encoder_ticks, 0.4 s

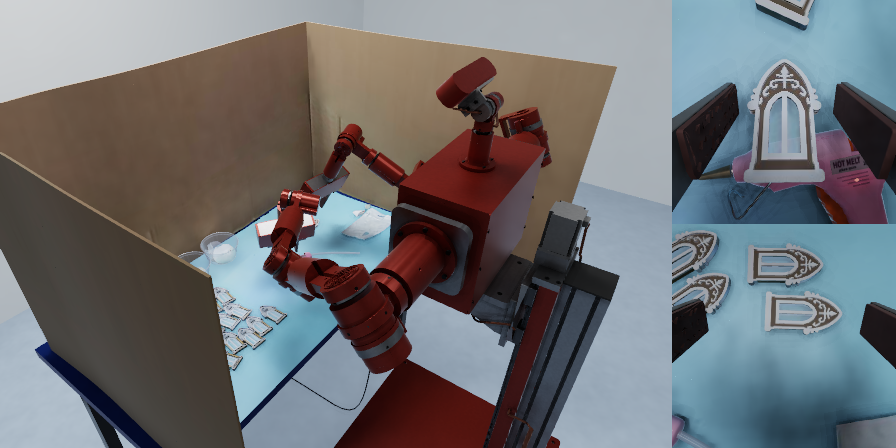R joints 152 -97 -106 -62 1 97 23, 583 -204 87, 47 -5 -88, -12 -99 -1, 94. L joints -141 -115 158 -41 -29 60 -28, 556 -43 31, 34 -31 -89, -59 -80 5, 59. Camera -256 804 924, 49 -67 -56, -81 -59 0
3779,946,841,1345,2058,3157,2315,94,441,744,3850,1580,1714,2728,1731,59

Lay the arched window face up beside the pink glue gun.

3776,949,843,1344,2062,3154,2311,94,442,745,3862,1592,1706,2712,1729,35
